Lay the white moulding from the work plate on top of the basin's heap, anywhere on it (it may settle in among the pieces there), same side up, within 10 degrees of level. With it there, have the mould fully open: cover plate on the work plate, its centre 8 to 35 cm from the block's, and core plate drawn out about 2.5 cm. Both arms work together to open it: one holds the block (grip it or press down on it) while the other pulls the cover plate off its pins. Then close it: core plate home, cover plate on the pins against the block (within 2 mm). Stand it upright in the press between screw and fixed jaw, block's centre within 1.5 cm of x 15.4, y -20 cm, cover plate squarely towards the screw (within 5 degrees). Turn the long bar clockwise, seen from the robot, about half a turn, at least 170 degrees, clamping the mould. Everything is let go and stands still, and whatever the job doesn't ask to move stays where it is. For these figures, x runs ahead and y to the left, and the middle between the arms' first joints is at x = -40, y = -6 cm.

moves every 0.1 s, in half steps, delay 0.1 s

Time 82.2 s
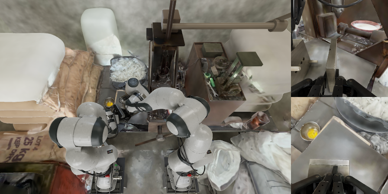C557 R465765419484595528585499552000e545650322 L471780392573550546553500415016e431643304

R509588474487496498500 L500500500500500500484
R509588474487496498500 L500500500500500500484
R509588474487496498500 L500500500500500500484
R509588474487496498500
R509588474487496498500
R509588474487496498500
R509588474487496498500
R509588474487496498500
R509588474487496498500
R509588474487496498500
R509588474487496498500
R509588474487496498500
R509588474487496498500
R509588474487496498500
R509588474487496498500
R509588474487496498500 L486500517
R509588474487496498500 L472500533
R509588474487496498500 L462504548
R509588474487496498500 L454508557
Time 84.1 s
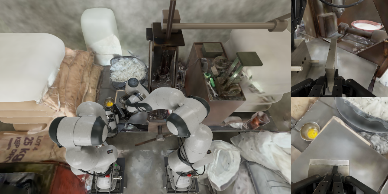C557 R465765419484595528585499552000e545650322 L469780394573551546553500415016e429643306

R509588474487496498500 L455510559
R509588474487496498500 L457510554
R509588474487496498500 L463514544
R509588474487496498500 L467516537
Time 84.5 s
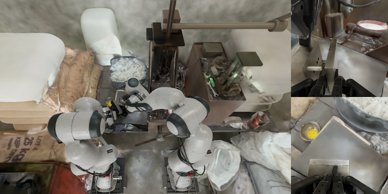C557 R465765419484595528585499552001e545650322 L464780402573550547553501415016e426644311

R509588474487496498500 L469514523
R509588474487496498500 L466510518
R509588473487496498500e491520540 L461508517
R509588473487496498500 L456506515
